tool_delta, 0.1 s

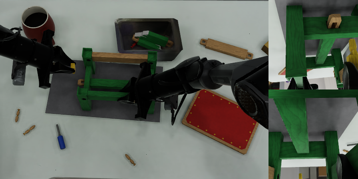R -26 868 360, -68 73 7, -9 1 -100, 14. L -166 833 428, 63 77 8, 0 -10 100, 13. Camera 955, 0 92 40, 100 0 0

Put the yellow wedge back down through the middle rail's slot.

R508502501499501501486 L502497510513488497487
